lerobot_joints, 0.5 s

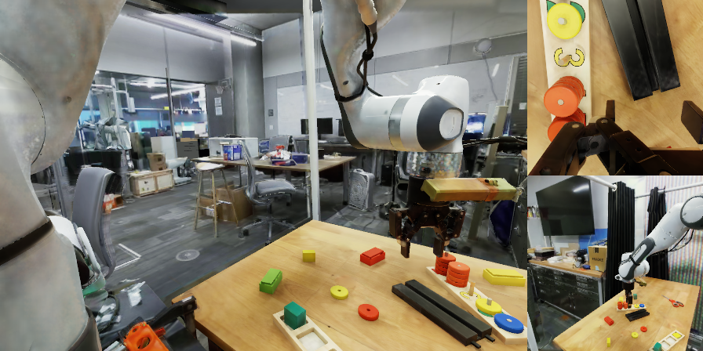R joints -21 32 10 -109 -7 140 -58, 616 -123 89, 0 1 -100, -77 64 1, 62. Camera 43 -293 366, 64 74 -20, 76 -65 -3
{"j1.pos": -21.1, "j2.pos": 32.0, "j3.pos": 9.9, "j4.pos": -109.3, "j5.pos": -6.8, "j6.pos": 140.0, "j7.pos": -58.1, "grip.pos": 73}

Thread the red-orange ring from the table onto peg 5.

{"j1.pos": -22.8, "j2.pos": 17.3, "j3.pos": 11.1, "j4.pos": -133.1, "j5.pos": -4.9, "j6.pos": 149.3, "j7.pos": -58.0, "grip.pos": 73}
